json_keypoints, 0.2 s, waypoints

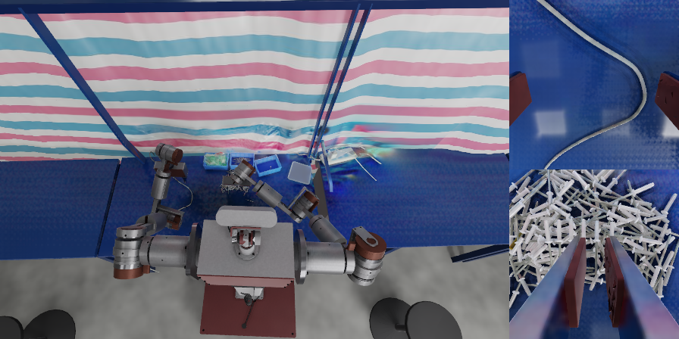R 487 89 47, 39 4 -92, -1 -100 -5, 11. L 460 422 107, -2 0 -100, -1 -100 0, 84. Camera -176 -26 1421, 48 1 -88, 4 -100 1
{"right": {"points": [440.9, 83.5, 157.8, 487.5, 104.4, 48.1, 487.1, 73.1, 46.5]}, "left": {"points": [463.1, 421.2, 227.0, 460.0, 369.8, 106.8, 460.7, 473.8, 107.2]}}

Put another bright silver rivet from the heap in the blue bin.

{"right": {"points": [441.0, 83.8, 155.0, 487.3, 103.6, 45.1, 486.9, 74.3, 43.6]}, "left": {"points": [463.1, 421.3, 227.0, 460.2, 369.8, 106.8, 460.8, 473.8, 107.2]}}
